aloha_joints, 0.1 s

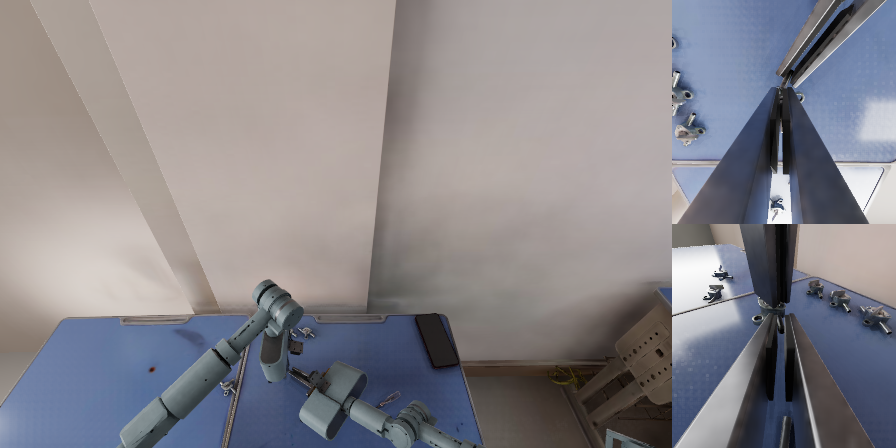R joints 128 -84 -162 -59 62 1 -27, 436 111 38, 54 76 -37, 82 -58 0, 5. L joints -109 -101 132 -85 -1 103 45, 448 144 64, 0 1 -100, -100 -2 0, 2. Base. Camera 72 1 872, 75 1 -66, 0 -100 -1
[-1.910, -1.768, 2.307, -1.487, -0.011, 1.797, 0.793, 0.02, 2.240, -1.462, -2.827, -1.036, 1.087, 0.015, -0.477, 0.06, 0.000, 0.000, 0.000]

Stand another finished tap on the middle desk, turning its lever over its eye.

[-1.892, -1.822, 2.242, -1.473, 0.058, 1.811, 0.442, 0.00, 2.239, -1.460, -2.826, -1.035, 1.089, 0.019, -0.471, 0.00, 0.000, 0.000, 0.001]
